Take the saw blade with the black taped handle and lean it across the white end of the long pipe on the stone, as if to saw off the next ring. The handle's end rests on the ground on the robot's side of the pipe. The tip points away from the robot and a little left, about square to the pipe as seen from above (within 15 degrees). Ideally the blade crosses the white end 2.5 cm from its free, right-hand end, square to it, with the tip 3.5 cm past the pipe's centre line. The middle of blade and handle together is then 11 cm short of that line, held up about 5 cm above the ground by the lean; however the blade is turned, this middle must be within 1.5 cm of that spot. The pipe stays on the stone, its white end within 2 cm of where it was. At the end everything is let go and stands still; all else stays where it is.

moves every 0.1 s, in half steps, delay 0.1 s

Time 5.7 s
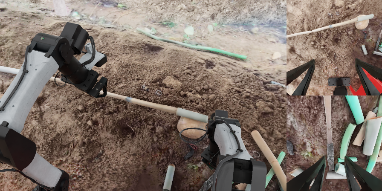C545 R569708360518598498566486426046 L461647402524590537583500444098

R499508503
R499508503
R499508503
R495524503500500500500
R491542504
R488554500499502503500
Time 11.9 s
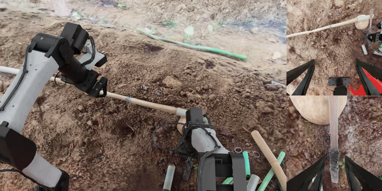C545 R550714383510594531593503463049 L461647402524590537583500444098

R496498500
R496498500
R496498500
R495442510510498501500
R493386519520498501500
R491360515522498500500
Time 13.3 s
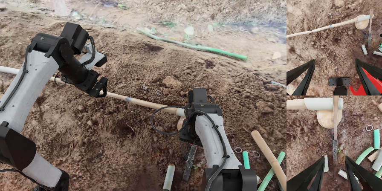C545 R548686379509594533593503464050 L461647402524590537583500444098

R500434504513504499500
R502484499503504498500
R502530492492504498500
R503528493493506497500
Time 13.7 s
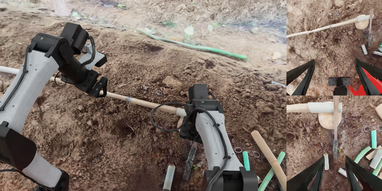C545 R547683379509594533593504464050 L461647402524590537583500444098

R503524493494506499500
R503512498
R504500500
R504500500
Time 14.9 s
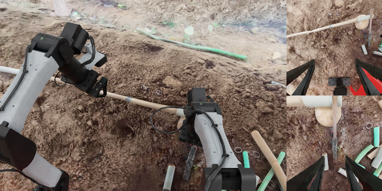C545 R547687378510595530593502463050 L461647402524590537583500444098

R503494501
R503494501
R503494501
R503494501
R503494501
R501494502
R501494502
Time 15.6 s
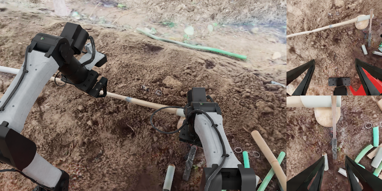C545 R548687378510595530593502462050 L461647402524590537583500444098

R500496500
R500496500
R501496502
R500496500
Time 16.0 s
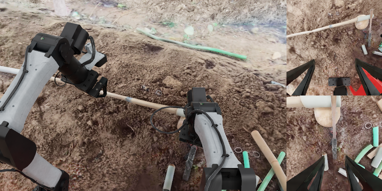C545 R548687378510595530592502462050 L461647402524590537583500444098

done
